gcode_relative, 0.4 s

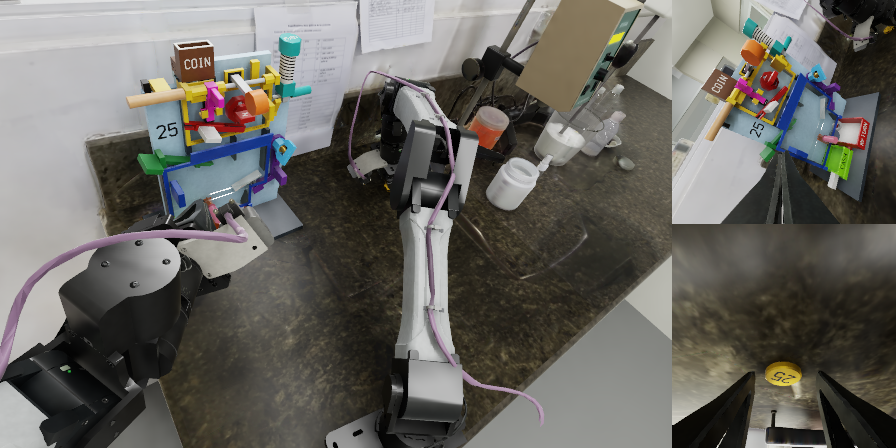R 470 -498 20, -2 -26 -97, 100 -7 0, 50. L 286 -36 244, 89 -43 -11, -33 -48 -81, 0. Camera -34 6 597, 54 -41 -74, -41 -89 20

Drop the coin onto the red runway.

T1 G91 G1 X-0.8 Y0.4 Z-0.9 A0.1 B0.1 C0.0 S51.1
